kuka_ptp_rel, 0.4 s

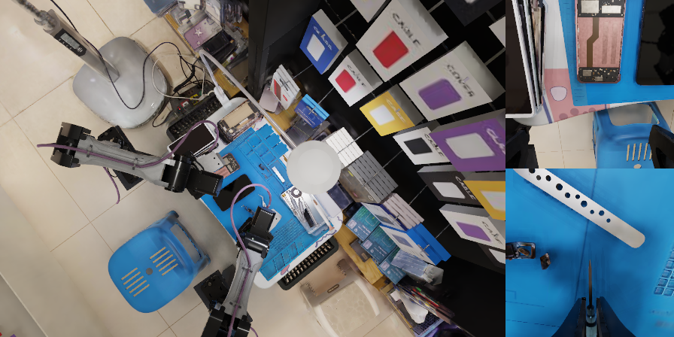R joints 33 95 49 -40 1 18, 230 -165 34, 7 2 -100, 25 -97 0, 6. L joints -51 92 75 -71 -4 -51, 189 90 159, 8 1 -100, 0 -100 -1, 80. Camera 306 -35 1195, 3 4 -100, 82 -58 0

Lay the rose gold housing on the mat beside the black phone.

R: PTP_REL {A1 -0.03, A2 0.17, A3 -0.71, A4 0.93, A5 0.06, A6 0.08}
R: GRIP(22.4)
L: GRIP(81.3)
